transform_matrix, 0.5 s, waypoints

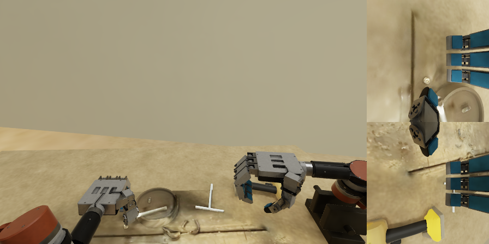R 536 -235 119, 0 0 -100, -75 -66 0, 30, tips -99 -65 136, -97 -108 134, -71 -124 130, -45 -139 126. L 563 197 39, -1 1 -100, 83 55 0, 30, tips -100 67 135, -96 110 133, -68 123 129, -40 134 122. Base. Camera 113 0 547, 94 0 -35, 0 -100 0
right matrix: 0.657 -0.754 0.001 0.536 -0.754 -0.657 0.003 -0.235 -0.002 -0.003 -1.000 0.119; gripper: 0.030; thumb: -0.099 -0.065 0.136; index: -0.097 -0.108 0.134; middle: -0.071 -0.124 0.130; ring: -0.045 -0.139 0.126
left matrix: -0.554 0.832 -0.009 0.563 0.832 0.554 0.013 0.197 0.015 0.000 -1.000 0.039; gripper: 0.030; thumb: -0.100 0.067 0.135; index: -0.096 0.110 0.133; middle: -0.068 0.123 0.129; ring: -0.040 0.134 0.122
base: 0.000 0.000 0.000

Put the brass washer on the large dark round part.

right matrix: 0.657 -0.754 0.000 0.536 -0.754 -0.657 0.003 -0.235 -0.003 -0.002 -1.000 0.119; gripper: 0.031; index: -0.097 -0.108 0.133; middle: -0.071 -0.123 0.130; ring: -0.044 -0.138 0.126
left matrix: -0.598 0.801 -0.033 0.560 0.801 0.599 -0.006 0.198 0.015 -0.030 -0.999 0.026; gripper: 0.033; index: -0.096 0.110 0.132; ring: -0.040 0.134 0.121
